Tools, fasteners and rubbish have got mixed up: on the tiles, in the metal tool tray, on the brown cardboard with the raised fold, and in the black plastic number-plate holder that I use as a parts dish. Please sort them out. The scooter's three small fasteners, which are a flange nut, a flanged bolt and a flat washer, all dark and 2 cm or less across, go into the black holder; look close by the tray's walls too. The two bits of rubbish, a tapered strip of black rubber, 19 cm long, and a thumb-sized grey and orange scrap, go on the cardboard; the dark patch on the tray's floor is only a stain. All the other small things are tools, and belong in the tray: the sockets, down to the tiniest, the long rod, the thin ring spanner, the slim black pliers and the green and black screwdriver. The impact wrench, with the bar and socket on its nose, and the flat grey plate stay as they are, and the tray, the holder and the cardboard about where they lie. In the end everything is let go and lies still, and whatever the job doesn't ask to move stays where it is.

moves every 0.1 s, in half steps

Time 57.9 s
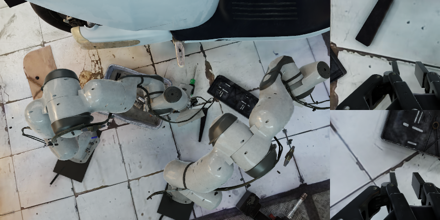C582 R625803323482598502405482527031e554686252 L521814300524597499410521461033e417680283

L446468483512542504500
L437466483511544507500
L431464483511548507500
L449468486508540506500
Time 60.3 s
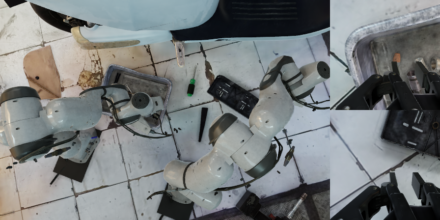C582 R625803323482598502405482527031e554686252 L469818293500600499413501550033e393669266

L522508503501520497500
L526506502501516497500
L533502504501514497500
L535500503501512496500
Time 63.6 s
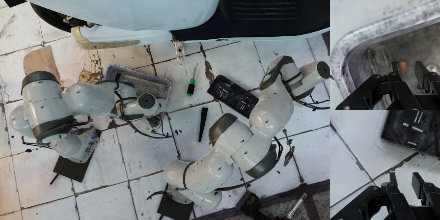C582 R625803323482598502405482527031e554686252 L470831293496600496417499556033e405674280

L511510501
L511510501
L511508501
L508506499
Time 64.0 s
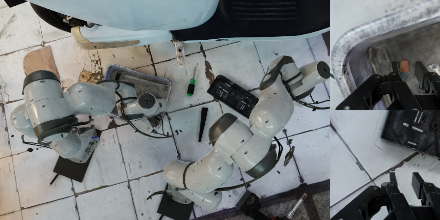C582 R625803323482598502405482527031e554686252 L471831293497600496417499556033e406674280

L504504499499500498467
L502502499499500498467
L500500500500500500469
L498498501500500500480
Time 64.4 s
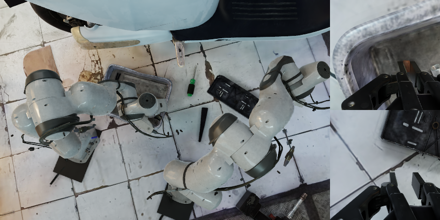C582 R625803323482598502405482527031e554686252 L472832293497600496417500556015e407675281

L498498501500500500485
L498498501500500500485
L498498501500500500485
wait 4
L498482501
L499468503
L495452504
L489438506
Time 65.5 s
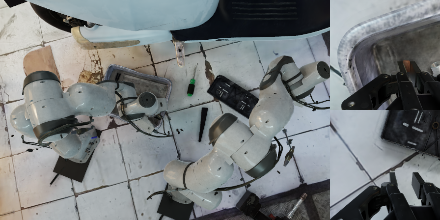C582 R625803323482598502405482527031e554686252 L472830293498600495417501555015e405674279

L474430511
L459426516
L458444514
L463462508
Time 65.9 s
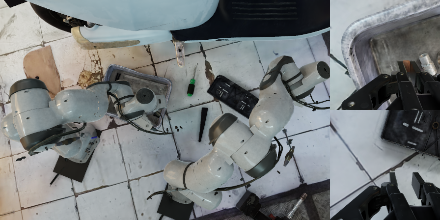C582 R625803323482598502405482527031e554686252 L471822295498600495417501555015e399671273

L471478501
L478490497
L482494496
L487496498
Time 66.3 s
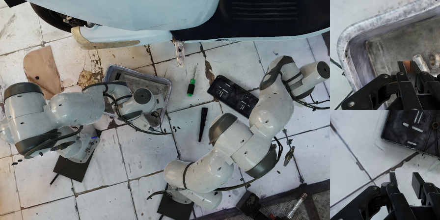C582 R625803323482598502405482527031e554686252 L468820296498600496417501556015e396670269

L492496501
L496496501
hold
hold
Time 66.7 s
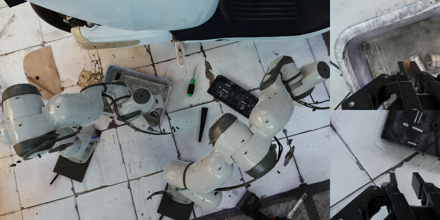C582 R625803323482598502405482527031e554686252 L467819296497600496417500556015e395670268

hold
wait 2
L479498511
L455494522
L429490535498500501490
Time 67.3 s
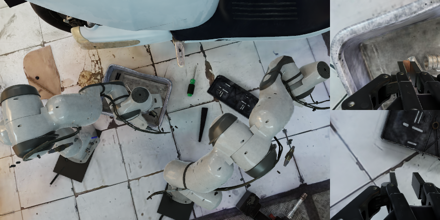C582 R625803323482598502405482527031e554686252 L464819297497600495417501556015e393669267

L414486544
L425486540
L424484538500500500490
L422484537
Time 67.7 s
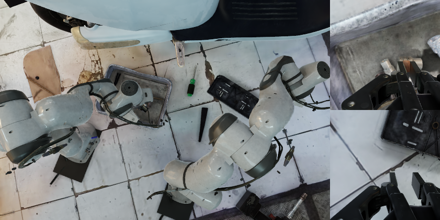C582 R625803323482598502405482527031e554686252 L454818302497600494417501556015e389668264

L434486531
L427484535500500500490
L424482536498502501490
L433484533
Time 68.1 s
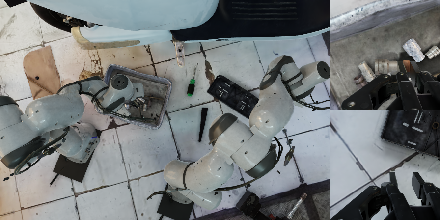C582 R625803323482598502405482527031e554686252 L443817308496600493417501556015e383668259

L427484535
L424482536
L429484535500500500490
L422482539
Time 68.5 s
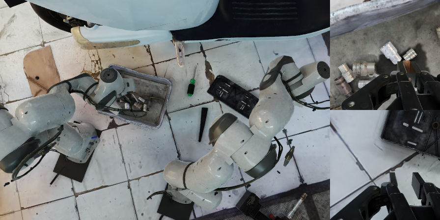C582 R625803323482598502405482527031e554686252 L433815312497600491417502556015e378668256

L417482541
L417482541501502502490
L410482541
L409482542
